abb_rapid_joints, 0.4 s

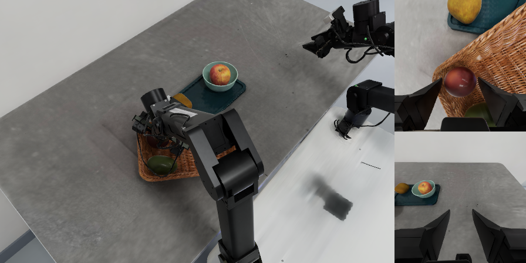R joints -24 28 31 -37 -20 -12, 229 -349 178, 82 -3 -58, -3 -100 1, 48. L joints -19 102 63 -21 0 55, 403 174 52, 44 -13 -89, -87 -30 -39, 79. Camera -29 486 814, 38 -44 -81, -75 -66 0
T_ROB_R: MoveAbsJ [-24.2,28.3,30.8,-36.6,-20.2,-12.0], vmax, fine, tool0;
T_ROB_R: g_MoveTo 48.1;
T_ROB_L: MoveAbsJ [-19.0,102.5,63.4,-21.4,-0.1,55.2], vmax, fine, tool0;
T_ROB_L: g_MoveTo 79.4;

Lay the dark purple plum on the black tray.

T_ROB_R: g_MoveTo 48.2;
T_ROB_L: MoveAbsJ [-19.0,103.0,63.2,-20.2,-0.1,55.4], vmax, fine, tool0;
T_ROB_L: g_MoveTo 28.5;
